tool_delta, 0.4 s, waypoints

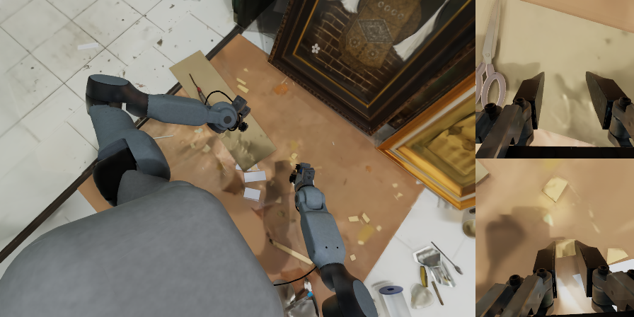R 274 1153 275, 6 84 55, 99 0 -11, 19. L 19 1066 471, 23 93 29, 78 0 -62, 38. Camera 1199, 0 96 28, 100 0 0

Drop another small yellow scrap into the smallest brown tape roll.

R441531413501501500487 L499500500500500500501
